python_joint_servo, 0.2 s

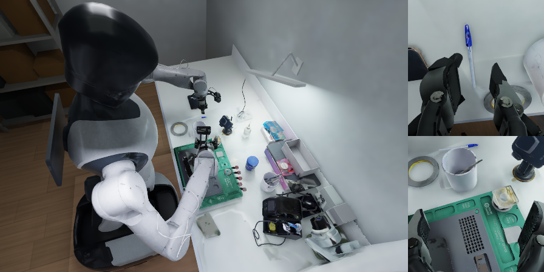R joints -62 -60 42 -108 -53 -21 35, 365 81 183, 27 86 -42, 95 -30 0, 105. L joints 43 -37 -40 -85 24 9 -77, 430 364 89, 8 -2 -100, -21 -98 0, 28. Camera 173 -505 1085, 17 55 -82, 96 -28 1
right.servo_j([-1.082, -1.053, 0.731, -1.889, -0.921, -0.362, 0.619])
right.gripper.move(0.105)
left.servo_j([0.748, -0.640, -0.700, -1.475, 0.423, 0.156, -1.343])
left.gripper.move(0.028)

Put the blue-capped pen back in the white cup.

left.servo_j([0.696, -0.664, -0.612, -1.389, 0.395, 0.156, -1.316])
left.gripper.move(0.036)
